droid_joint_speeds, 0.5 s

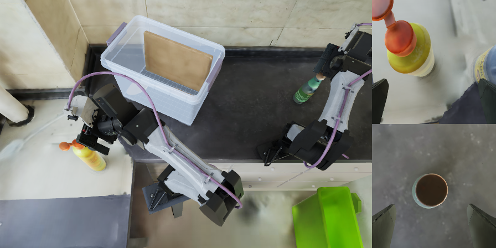R joints -51 50 53 -42 -2 -2, 166 -427 207, 51 -57 -64, -74 -67 0, 66. L joints 30 51 55 -41 -27 -18, 189 416 232, 39 75 -54, 88 -47 -1, 84. Camera -168 275 895, 40 -17 -90, -35 -94 2

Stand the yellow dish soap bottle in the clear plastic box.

[0.00, 0.00, 0.00, 0.00, 0.00, 0.00, 0.25, 0.16, -0.07, -0.13, 0.13, 0.07, 0.10, 0.03]
